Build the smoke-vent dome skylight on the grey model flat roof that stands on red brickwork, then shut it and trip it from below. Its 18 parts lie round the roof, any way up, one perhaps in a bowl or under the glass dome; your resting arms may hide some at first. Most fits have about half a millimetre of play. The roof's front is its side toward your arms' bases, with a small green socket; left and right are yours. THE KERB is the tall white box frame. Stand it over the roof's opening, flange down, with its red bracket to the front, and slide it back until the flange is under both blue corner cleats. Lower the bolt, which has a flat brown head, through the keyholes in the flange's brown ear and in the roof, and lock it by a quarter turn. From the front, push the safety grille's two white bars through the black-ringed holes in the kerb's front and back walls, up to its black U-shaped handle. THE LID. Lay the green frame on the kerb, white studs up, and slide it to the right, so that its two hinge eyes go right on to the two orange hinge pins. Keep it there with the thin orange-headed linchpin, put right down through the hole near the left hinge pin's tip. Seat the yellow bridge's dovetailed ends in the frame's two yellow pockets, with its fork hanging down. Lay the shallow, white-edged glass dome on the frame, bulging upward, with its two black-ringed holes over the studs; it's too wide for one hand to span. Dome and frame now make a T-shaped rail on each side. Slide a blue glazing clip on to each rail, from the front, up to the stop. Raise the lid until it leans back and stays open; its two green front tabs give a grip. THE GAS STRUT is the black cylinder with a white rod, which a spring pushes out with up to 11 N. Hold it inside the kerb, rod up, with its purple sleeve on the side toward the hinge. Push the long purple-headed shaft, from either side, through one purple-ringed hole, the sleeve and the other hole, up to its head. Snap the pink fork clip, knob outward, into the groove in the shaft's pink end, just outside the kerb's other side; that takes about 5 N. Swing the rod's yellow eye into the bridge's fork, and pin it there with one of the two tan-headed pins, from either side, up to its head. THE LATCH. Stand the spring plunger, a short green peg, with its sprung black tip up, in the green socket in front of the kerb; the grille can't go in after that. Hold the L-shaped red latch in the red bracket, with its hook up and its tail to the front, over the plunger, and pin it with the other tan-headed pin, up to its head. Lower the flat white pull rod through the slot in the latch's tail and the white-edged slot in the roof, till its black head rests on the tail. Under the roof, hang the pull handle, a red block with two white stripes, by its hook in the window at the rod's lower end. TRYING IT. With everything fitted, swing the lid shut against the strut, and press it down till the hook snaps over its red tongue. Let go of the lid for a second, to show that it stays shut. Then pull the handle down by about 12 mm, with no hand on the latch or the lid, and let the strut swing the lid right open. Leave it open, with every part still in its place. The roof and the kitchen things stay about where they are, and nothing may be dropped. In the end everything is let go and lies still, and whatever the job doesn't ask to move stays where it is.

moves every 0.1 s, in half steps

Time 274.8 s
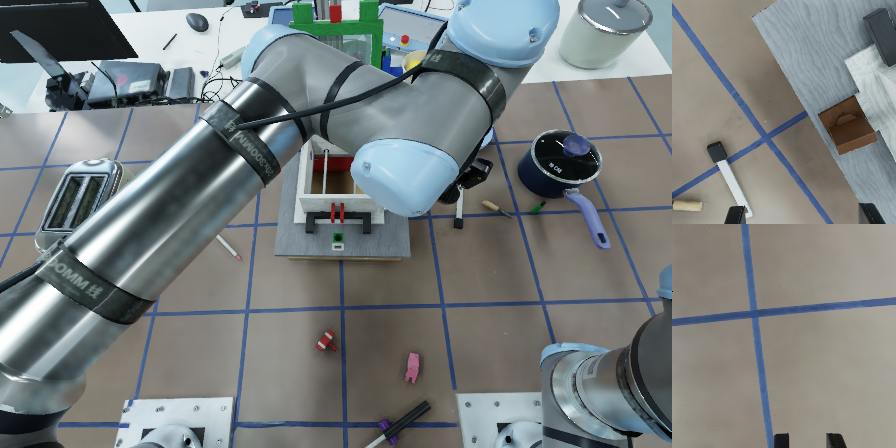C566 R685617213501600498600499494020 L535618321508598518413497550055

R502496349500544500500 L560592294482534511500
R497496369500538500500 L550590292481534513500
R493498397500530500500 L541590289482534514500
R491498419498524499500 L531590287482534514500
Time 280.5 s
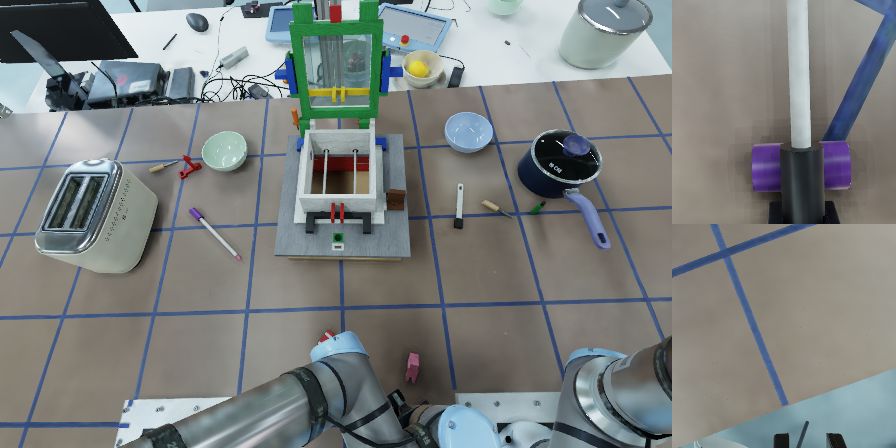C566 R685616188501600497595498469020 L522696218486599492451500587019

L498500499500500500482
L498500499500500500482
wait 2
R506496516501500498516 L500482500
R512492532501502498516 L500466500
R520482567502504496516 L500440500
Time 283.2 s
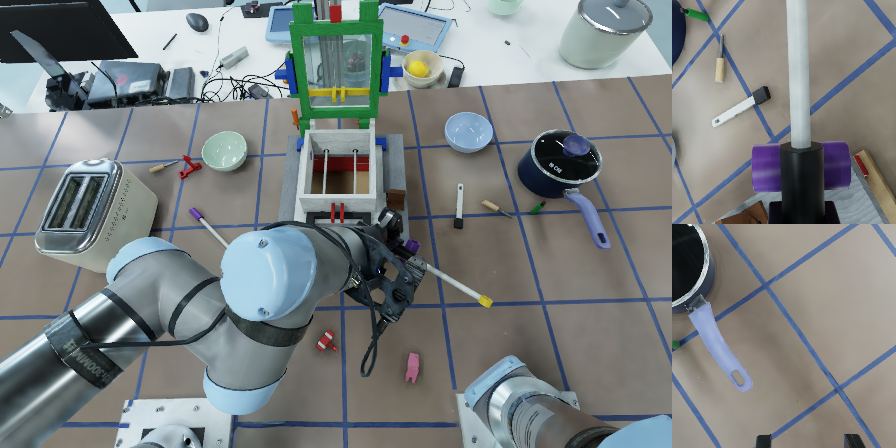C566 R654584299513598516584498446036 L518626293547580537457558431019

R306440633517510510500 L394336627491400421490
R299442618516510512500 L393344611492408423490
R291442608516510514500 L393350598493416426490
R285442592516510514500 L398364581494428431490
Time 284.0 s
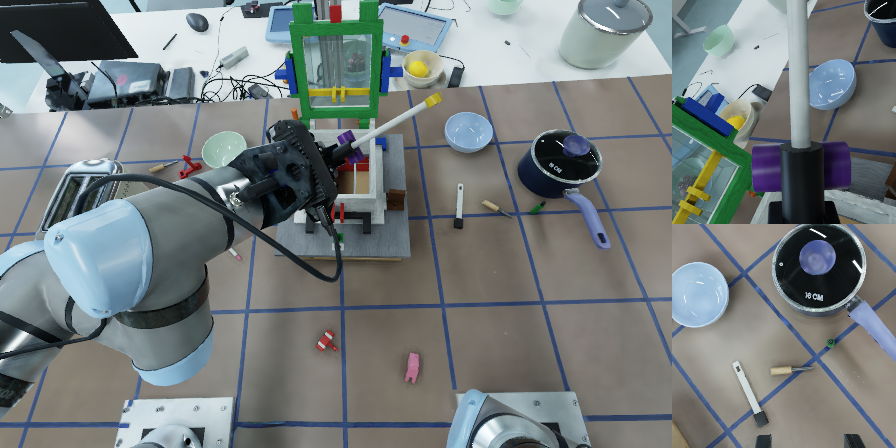C566 R602569326504596529578515439036 L494592317551552568545551427019

R267442526512508521500 L454442523499474469490
R266442510510508522500 L469460514500484480490
R266442499509508524500 L481476509501490487490
R265442483506508525500 L489486506501494494490
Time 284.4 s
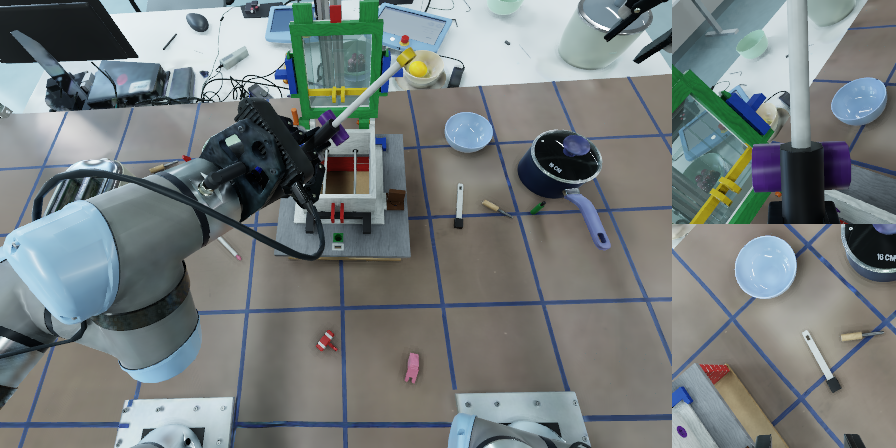C566 R574563328496594533574525438036 L489587319550548573556546431019

R267442471506506525500 L495492502
R269442456503506526500 L497496501
R272442445503506528500 L497496501
R276442431501506527500
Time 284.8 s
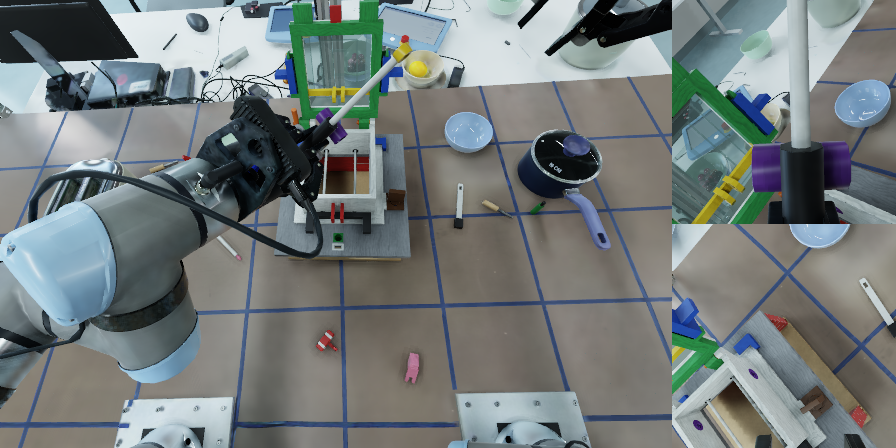C566 R546556324487593536569534436036 L489586319549547573557545432019

R281442420498506528500
R296446412497506525500
R310448405495504524500
R334454407494504522500
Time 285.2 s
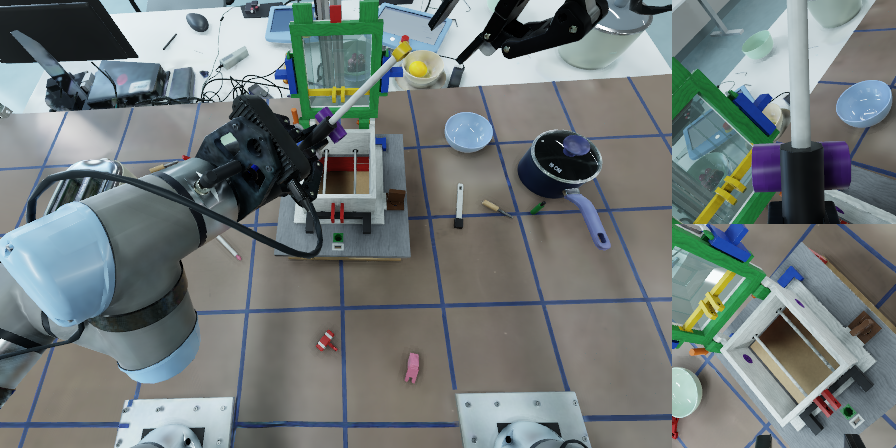C566 R521549314478591535563541434036 L489586319549547573558546432019

R352458409494504522500
R379464419494502517500
R398470426495502515500
R420476441497502512500
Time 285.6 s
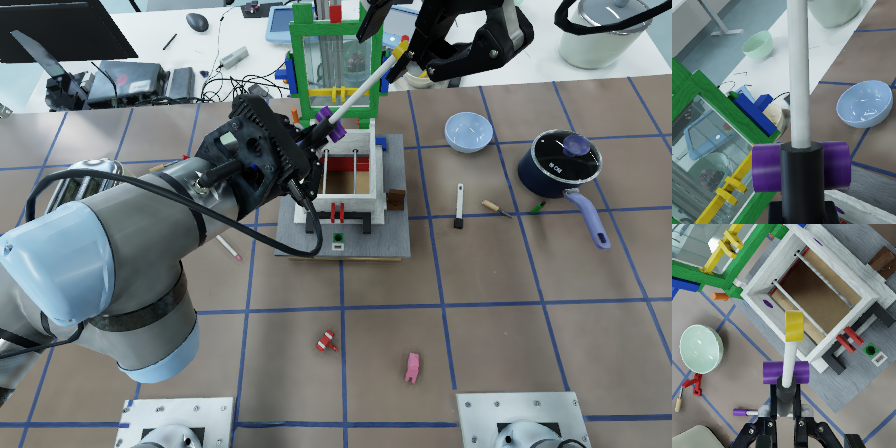C566 R507545305472590534559544432036 L489586319549547573558546432019

R437482451498500510500
R458488467497500507500
R474492479
R485494489
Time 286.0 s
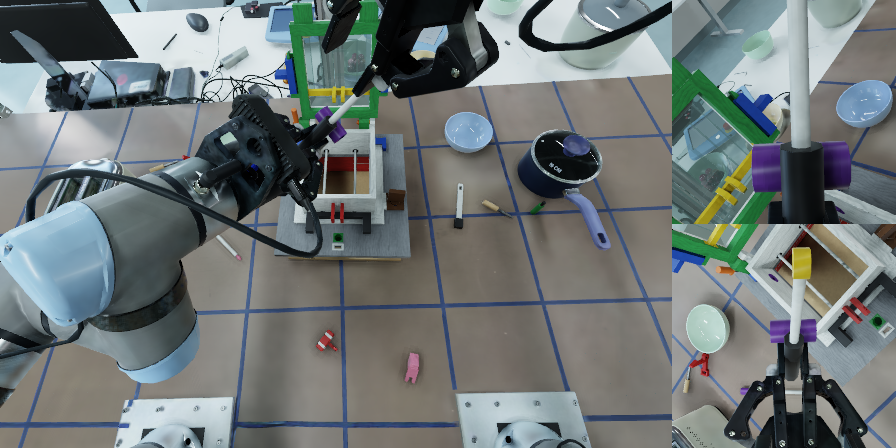C566 R500543300469589533557545432036 L489586319549547573558546432019

R493496492
R495498496
R497498496
hold
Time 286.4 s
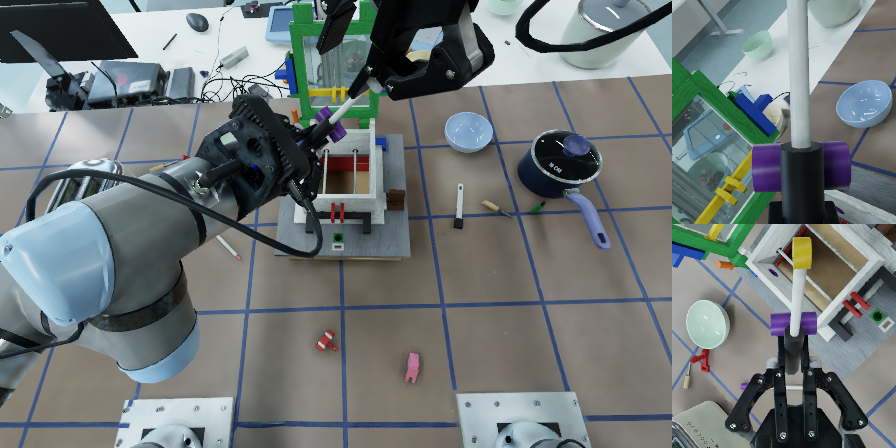C566 R499543299468589532557545431036 L489586319549547573557546432018

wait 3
R499516511
R498530519
R496556533503500499500
R493576543
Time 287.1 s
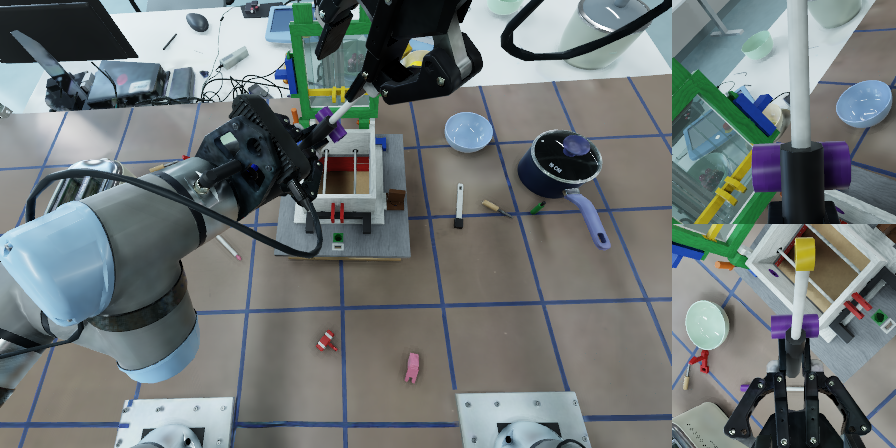C566 R498546301468589532557545432036 L489586319549547573557546432018

R492590551
R490598555503498499500
R491604558
R492606556
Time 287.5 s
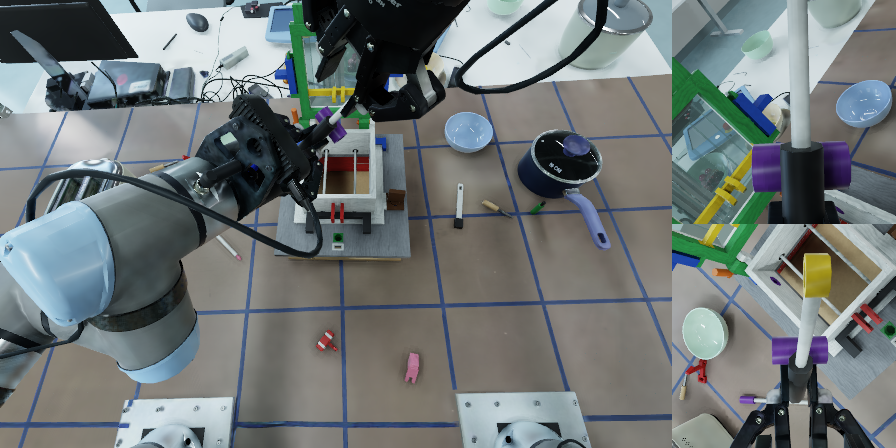C566 R497557307468589533558545432036 L489586319549547573557546432018

R491604553503498499500
R491602553
R487596547
R483590541
